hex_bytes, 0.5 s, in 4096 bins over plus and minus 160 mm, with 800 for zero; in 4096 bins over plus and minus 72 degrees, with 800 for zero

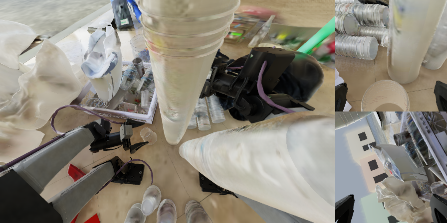R 96 254 297, -67 24 71, -6 93 -37, 79. L -128 424 118, 91 28 30, 31 -1 -95, 89. Camera 557, -4 88 47, 100 4 0

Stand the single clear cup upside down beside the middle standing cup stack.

8008008008008008001AD8087F97F98037FF80A016
